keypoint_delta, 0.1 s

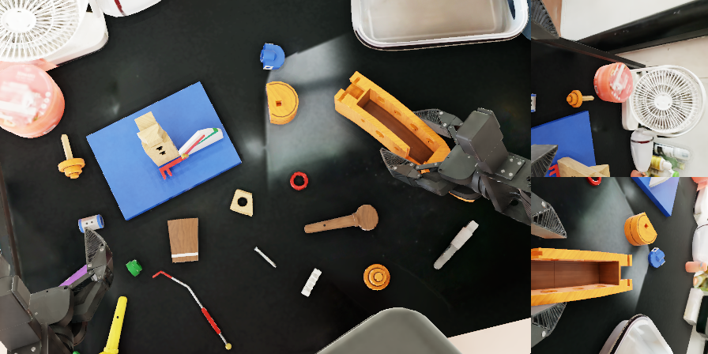R 210 888 230, -57 65 49, 65 0 76, 70. L -280 766 63, -25 57 78, 95 1 30, 108. Camera 928, 0 98 18, 100 0 0

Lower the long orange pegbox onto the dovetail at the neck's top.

R497502503504500504498500497
